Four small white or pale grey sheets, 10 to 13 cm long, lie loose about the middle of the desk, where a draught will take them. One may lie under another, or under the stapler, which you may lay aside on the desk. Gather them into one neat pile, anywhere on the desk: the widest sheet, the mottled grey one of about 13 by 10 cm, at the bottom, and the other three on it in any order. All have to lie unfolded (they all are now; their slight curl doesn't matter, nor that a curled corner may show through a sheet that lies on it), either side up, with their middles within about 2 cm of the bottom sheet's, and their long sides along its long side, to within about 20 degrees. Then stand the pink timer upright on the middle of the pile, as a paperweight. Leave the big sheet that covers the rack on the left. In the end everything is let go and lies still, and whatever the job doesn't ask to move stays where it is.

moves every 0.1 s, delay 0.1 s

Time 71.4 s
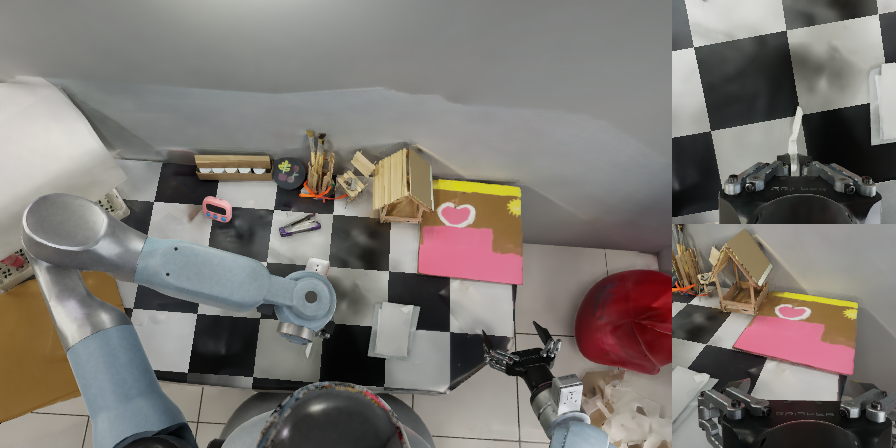C570 R587775302486560579598500517104e566733157 L490785296499600497597500476009e406683313

hold
hold
hold
hold
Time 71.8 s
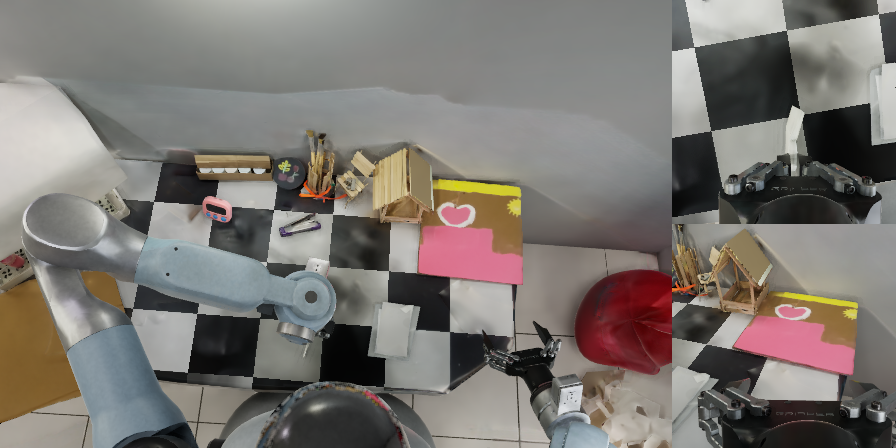C570 R587775302486560579598500517104e566733157 L490785296499600497597501476009e406684313

L510498501
L521496503500499500493
L532497506500498500493
L536498508499497500493
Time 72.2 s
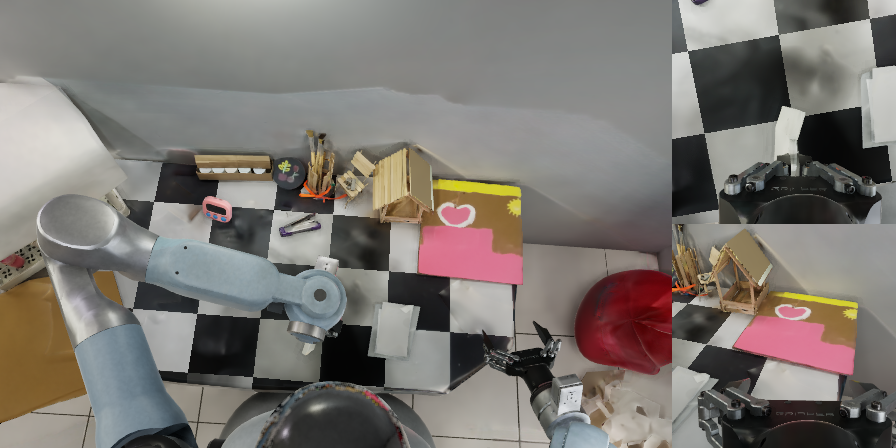C570 R587775302486560579598500517104e566733157 L495784297498600497597502476009e410689315

L531499508
L531501508500497499493
L533502508
L535502508500498500493
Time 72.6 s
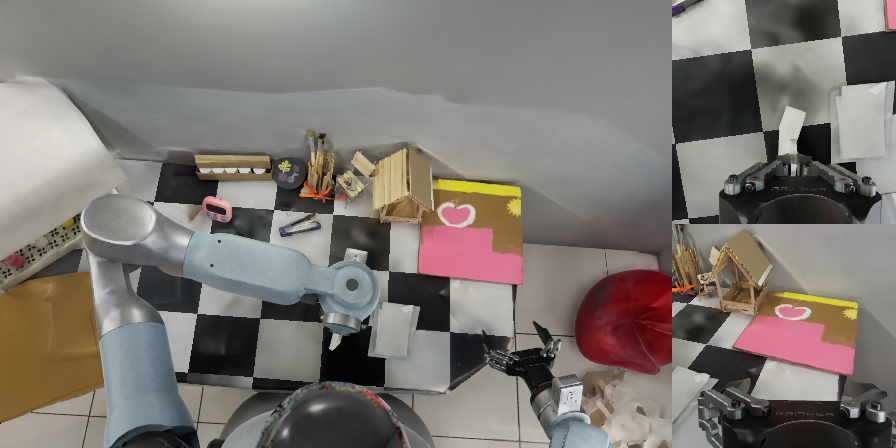C570 R587775302486560579598500517104e566733157 L509784300498600497598501479009e422698319

L535504507
L536507504500497500493
L532507503
L531508500500498500493
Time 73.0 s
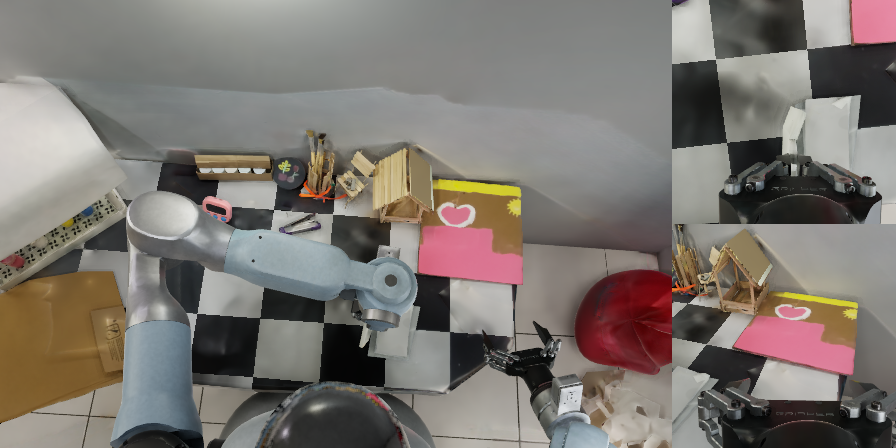C570 R587775302486560579598500517104e566733157 L523786301498600497598501482009e436701321

L532510498500497500493
L531515497
L528519498
L522523498e525500499
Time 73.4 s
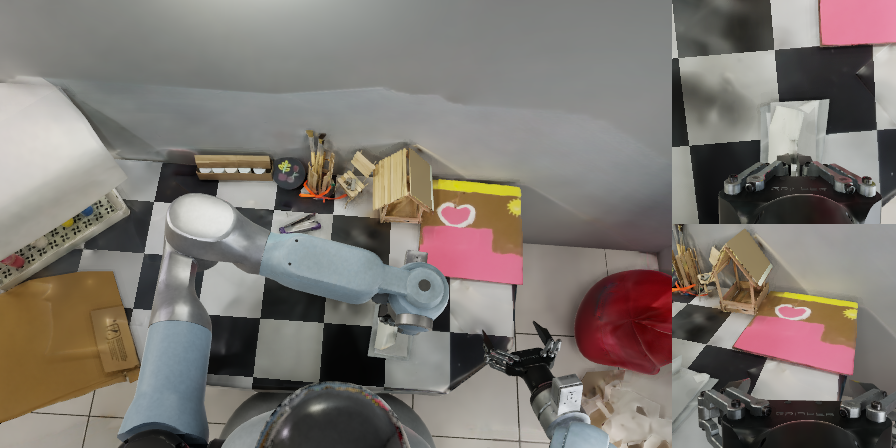C570 R587775302486560579598500517104e566733157 L536790300499600496599501484009e449704321

L516524499e520500499
L508518502
L506516501
L505515499
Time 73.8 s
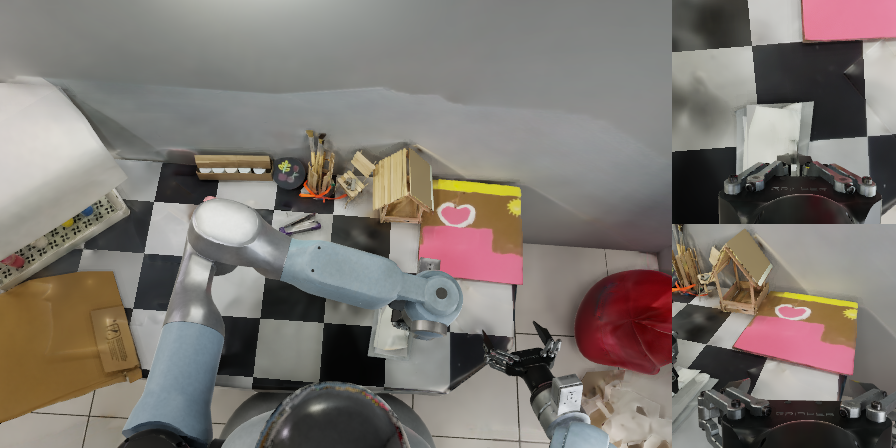C570 R587775302486560579598500517104e566733157 L542798300498600497599501485009e455708320

L504513497e500523492
L503509499e500515494
L502505499500500499523
L501502500500500499523
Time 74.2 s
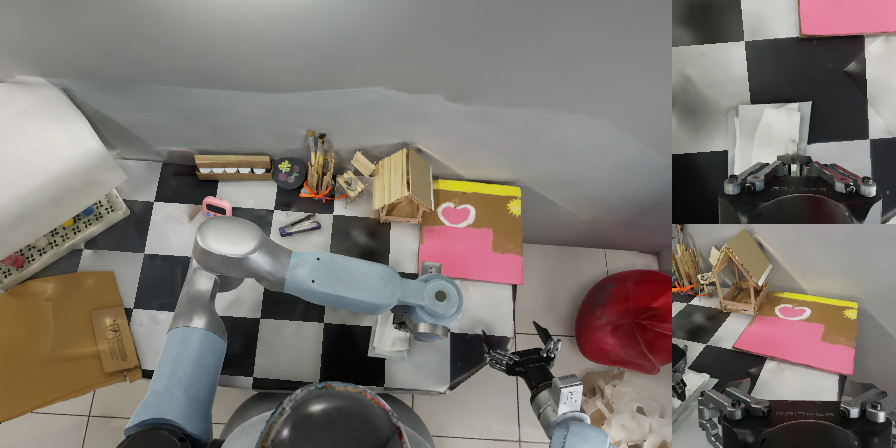C570 R587775302486560579598500517104e566733157 L543803299498600497599501485010e455717317

L501500501500500500518e501496502
L501500501500500500505e502495502
hold
L500500502
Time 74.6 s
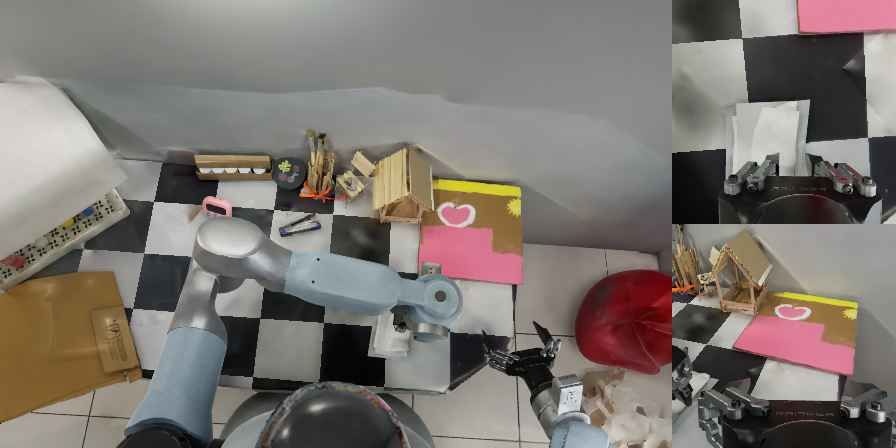C570 R587775302486560579598500517104e566733157 L543803299499600496599501485029e455718316

hold
L500493500
L500485500
L501487500
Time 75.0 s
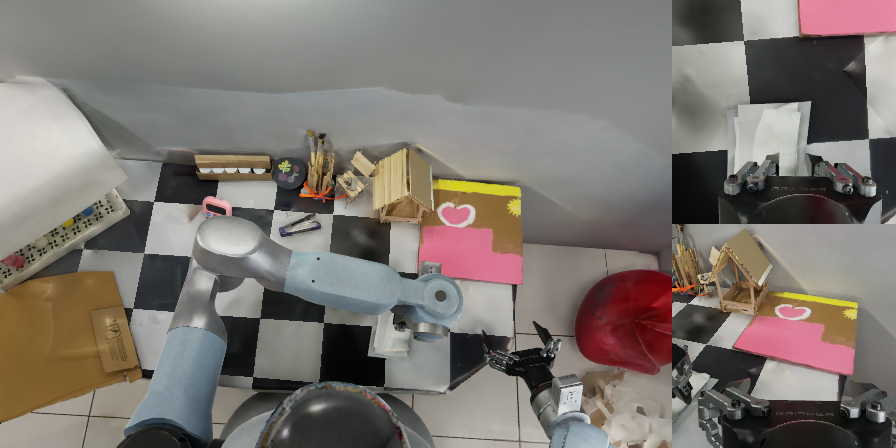C570 R587775302486560579598500517104e566733157 L543801299498600497599501485029e455717317

L501495500
hold
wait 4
L487496507500501500508
L475492515500501500508
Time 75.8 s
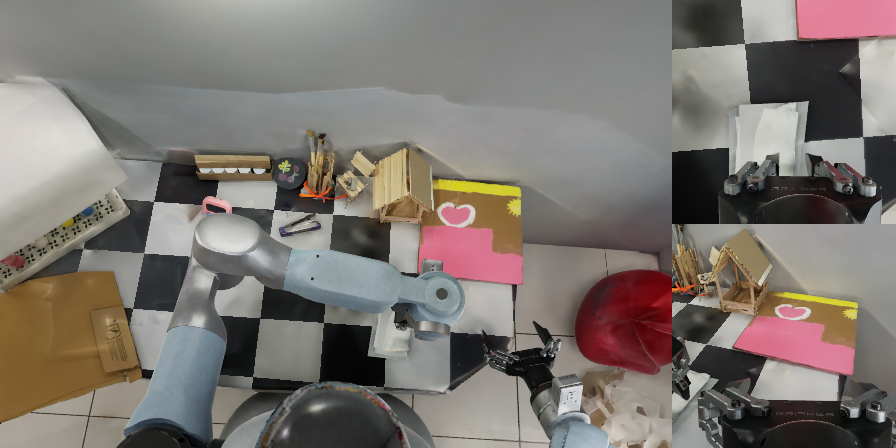C570 R587775302486560579598500517104e566733157 L542799299499600496599501484030e454715318

L475492517501500500505e476471511
L476492515501501500510e478463512
L471492519501502500509
L468492521500501500507
